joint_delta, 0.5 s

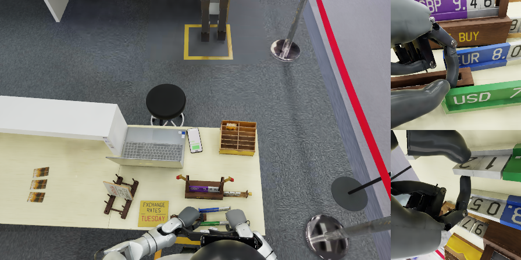R joints -3 -15 41 -93 70 29 25, 279 -109 38, 7 8 -99, 100 0 7, 20, tips 66 97 113, 64 117 141, 46 91 76, 21 106 83, 1 113 79. L joints -21 10 -68 -62 -39 13 4, 266 25 45, -8 -45 -89, -94 34 -9, 0, tips 58 -117 75, 55 -127 120, 32 -104 59, 13 -114 66, -8 -116 61. Camera 71 36 1385, 47 3 -88, 6 -100 0

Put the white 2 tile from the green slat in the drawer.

R506509491509509493490480t498504490i498496498 L501500500502500500501500t500500500i500501500
